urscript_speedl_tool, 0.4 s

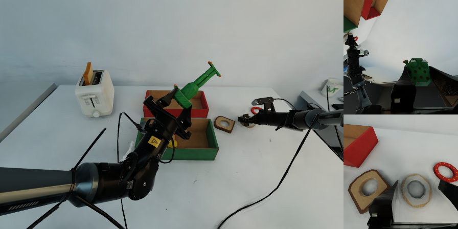R 392 483 509, -18 66 73, 97 0 23, 99. L 28 234 312, 44 -20 88, -70 -69 19, 52. Camera 512, 1 68 73, 100 -2 0

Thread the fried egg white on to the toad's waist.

speedl(in_tool([-0.013, 0.000, 0.012, -0.01, -0.01, 0.03]), a=5) # right
rq_move(0) # right
speedl(in_tool([0.000, 0.000, 0.000, 0.00, 0.00, 0.00]), a=5) # left
rq_move(225) # left
